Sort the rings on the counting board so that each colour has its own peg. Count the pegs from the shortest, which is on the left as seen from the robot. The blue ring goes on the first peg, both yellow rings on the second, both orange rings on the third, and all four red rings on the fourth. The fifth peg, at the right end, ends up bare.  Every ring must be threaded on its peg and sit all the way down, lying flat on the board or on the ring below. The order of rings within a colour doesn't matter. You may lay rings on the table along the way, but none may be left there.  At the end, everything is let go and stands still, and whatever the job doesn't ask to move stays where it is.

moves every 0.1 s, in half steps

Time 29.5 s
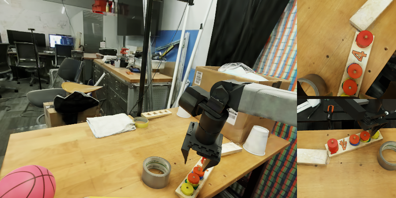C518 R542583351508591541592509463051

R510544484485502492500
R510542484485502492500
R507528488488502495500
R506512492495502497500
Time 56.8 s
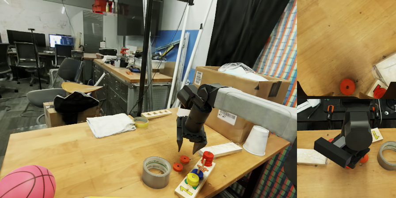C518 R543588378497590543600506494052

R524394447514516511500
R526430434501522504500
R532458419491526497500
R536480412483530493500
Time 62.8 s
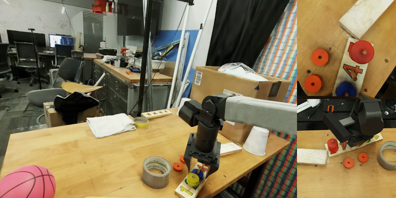C518 R549596358515594532592498462045

R500500500500500500470
R500500500500502500484
R500500500500502500492
R500462500509500508492
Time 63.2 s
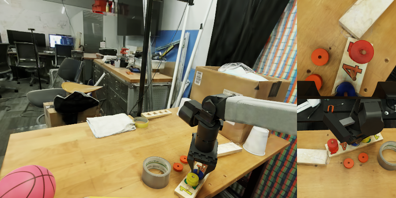C518 R549596358515594531592498462030

R500426500519500513492
R502410499522500516490
R504400499524500518490
R503408497524502516490
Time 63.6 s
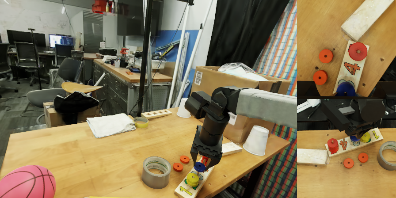C518 R549588357510592537592505462030

R504420499521500513490
R495440489516500510490
R485452477511500509490
R468466457507502508490
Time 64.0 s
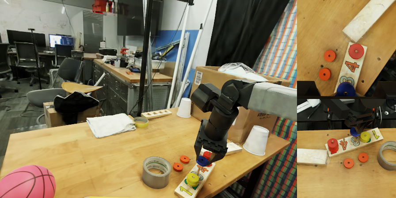C518 R549582356506591542592511462030

R454476437504502507490
R445494429501504504490
R451510433498506501490
R469516453498508499490
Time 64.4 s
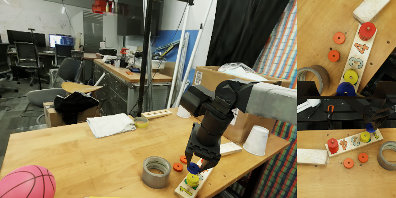C518 R540581347502591541593513465030

R485526471496510495490
R495534485495510491490
R499542490495508489490
R500548494494508487490
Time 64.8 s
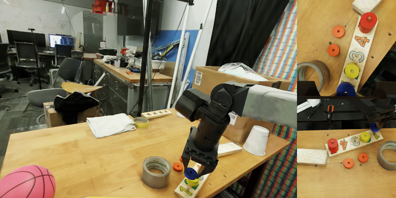C518 R537584343504592538592512463030

R498548492493506485490
R496542493496504487490
R496536495497504489490
R496530495497504490490
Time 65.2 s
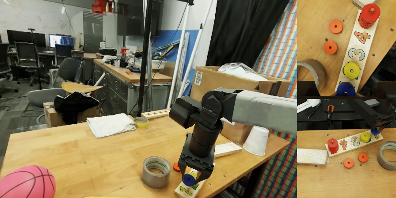C518 R537588342507593535592507462030

R499532496497504490490
R499530496497502490490
R499524496500502492490
R499520496500502492490
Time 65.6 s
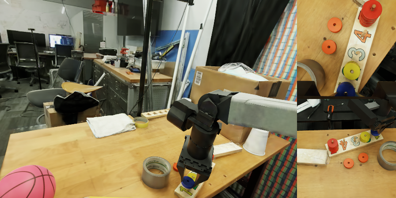C518 R536590342509594534592505462030

R499518496500502494490
R501518496500502494490
R501516498500504494490
R501516498500502494490
R502512499
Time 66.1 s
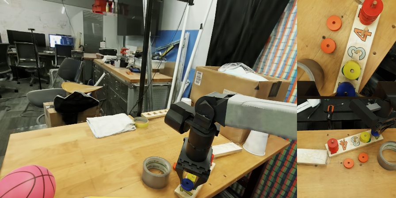C518 R536592341511594533592503461030

R502506501
hold
hold
hold
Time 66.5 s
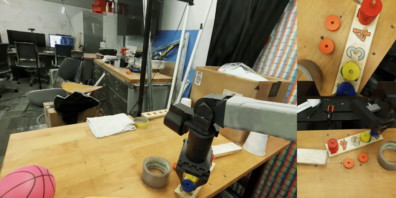C518 R536592341512593534592502461030

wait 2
R499500498
R499506498
R498512501498500499490
R498516501497500497490
R496518501497500497490
R496518501
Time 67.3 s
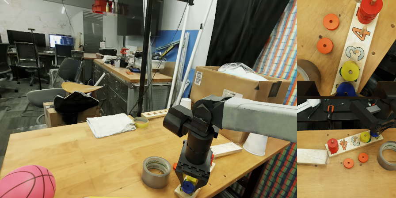C518 R537594341513594533592501461030

R496518501
R496518501
R496518501
R496518501
R496518501
R496516501
R496516501
R496516501
R496516501
R496516501
R496516501
R496516501
R496516501
R498476501504500507490
R501436498513500517490
R502428499514500519490
R504420499516500520490
R502432501514500519490
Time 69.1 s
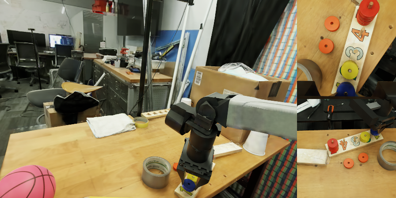C518 R537591341511593535592503461030

R501448502510500514490
R499472502507500508490
R497484503504500505490
R497490503
R497496505501500504490
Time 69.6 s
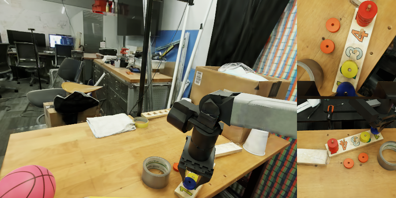C518 R537590341511593536592504461030

R497502505501500502490
R493504506501500502490
R493506506500500500490
R493504506
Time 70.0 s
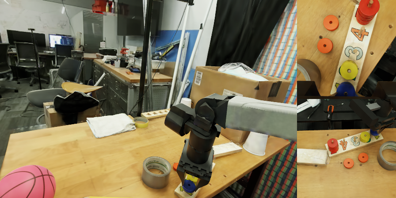C518 R537592341513593534592502461030

R496496507
R496488507
R496486507504500505490
R496486507504500505490
R495486506504500505490
R493486506504500505490
R493486504504500505490
R493486506504500505490
R493486504504500505490
R493486504504500505490
R493486504504500505490
R493488504504500505490
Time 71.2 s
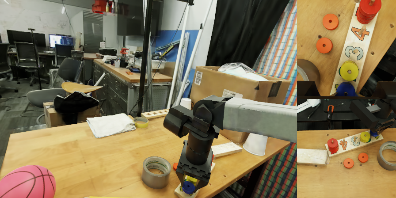C518 R537594341514593533592501461030

R495488504
R497488503
R498490501
R500492500
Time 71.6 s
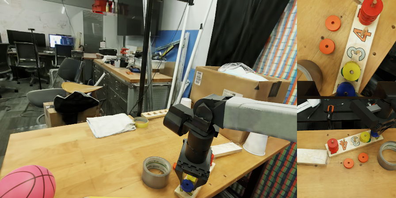C518 R536593342512593534592502461030

R501494498
R501494498
R501496498
R501496498
hold
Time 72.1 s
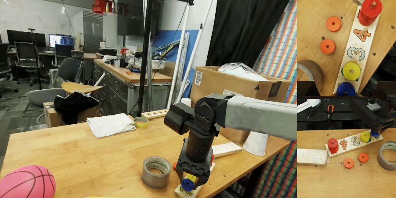C518 R536592342512593535592503461030

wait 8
R501504498498498499490
R501504498
R501510498497496497490
R500516500496496495490
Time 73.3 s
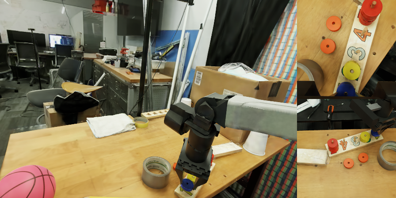C518 R536592341511593535592503461030

R500522500494498493490
R500528500493498492490
R500534500493498490490
R502534499493496490490
R502534501493498490490
R502532501493498490490
R502532499493498490490
R502532499493498492490
R504530499493498492490
R504526499493498492490
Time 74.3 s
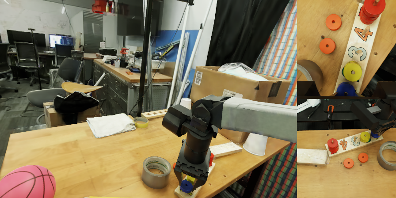C518 R536594342512593533592502461030

R504518499496498493490
R504518499496498495490
R504518499496498495490
R504518499
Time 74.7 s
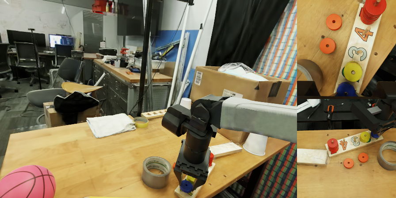C518 R536594342513593533592501462030

R504518499
R504518499
R503516497
R503518497
R503516497
R504516499
R505476496506500505490
R507436496513500515490
R508428493516502518490
R510420493516504520490
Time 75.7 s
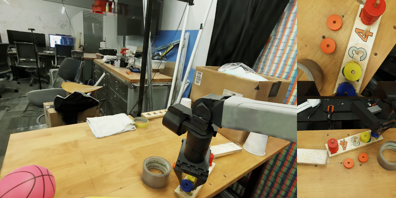C518 R536592342512593534593502462030

R508432493513504517490
R507454496510504512490
R505480496504502507490
R503490497503502503490
R503496497501502502490
R503502497
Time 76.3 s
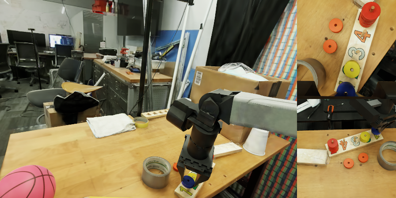C518 R536589341509593536592505462030

R502506499500504500490
R502510499498504499490
R500512500
R500506500500502500490
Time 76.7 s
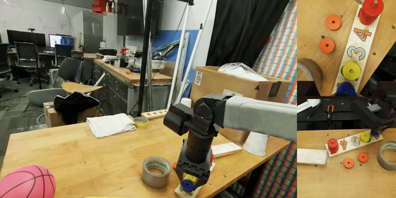C518 R536593341512593534593501462030

R500496500
R500492500
R500490500503504503490
R500490500504504505490
R500490500504504505490
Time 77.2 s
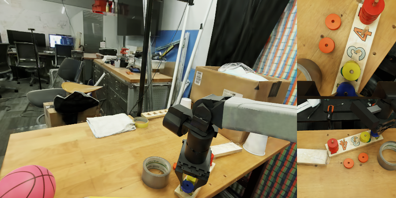C518 R536593341513593533593501462030

R501490502503502503490
R499486502504502505490
R499486502504502505490
R499488502504502505490
R499488502
